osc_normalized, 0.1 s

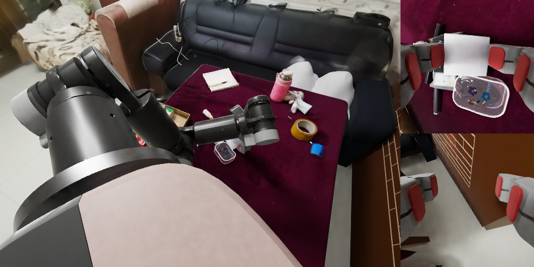R 538 -417 40, 75 -1 -66, -1 -100 1, 106. L 468 436 30, 21 31 -93, 4 -95 -31, 56. Base. Head 58 52. Camera 42 66 776, 33 52 -79, 85 -53 0

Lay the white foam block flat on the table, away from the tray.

[0.000, 0.000, 0.000, 0.000, 0.000, 0.000, -1.00, -0.001, 0.006, 0.054, 0.000, 0.000, 0.000, -0.02, 0.000, 0.000, 0.000, 0.000, 0.000]
